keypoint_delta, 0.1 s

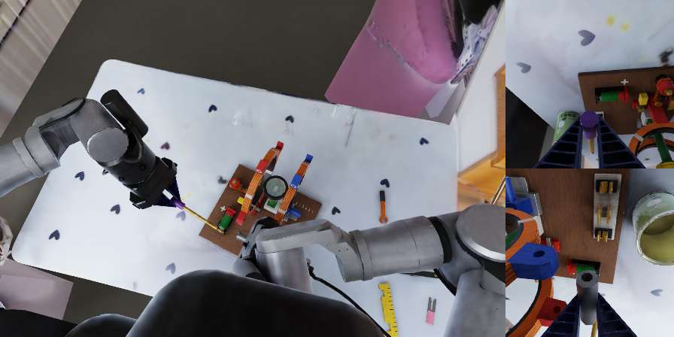R -9 754 122, -13 95 28, -43 20 -88, 17. L -187 761 216, 26 95 -18, 53 1 85, 16. Camera 915, 0 93 37, 100 0 0

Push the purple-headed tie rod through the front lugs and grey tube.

R500500501496501492511496521 L506499504490500487506500515
